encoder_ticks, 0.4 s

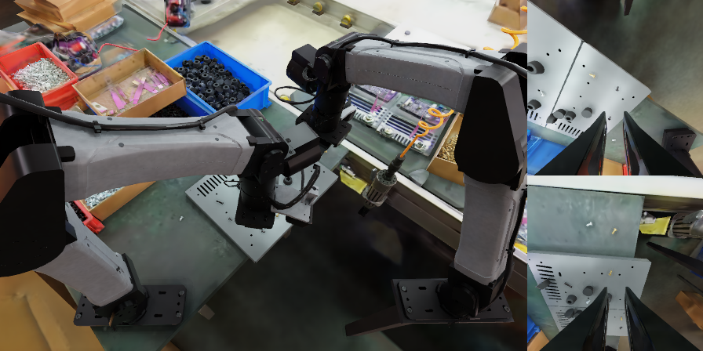R joints 37 119 98 -69 0 76, 320 -71 87, 1 1 -100, -64 -77 -1, 24. L joints -59 94 66 -61 -2 40, 150 66 86, 3 1 -100, -99 16 -3, 24. Camera -91 62 614, 54 -1 -84, -2 -100 0
2467,3397,3164,1264,2045,2914,24,1376,3118,2798,1352,2029,2500,24

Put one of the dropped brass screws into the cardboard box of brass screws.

2482,3436,3201,1245,2045,2940,24,1358,3148,2818,1344,2045,2501,24
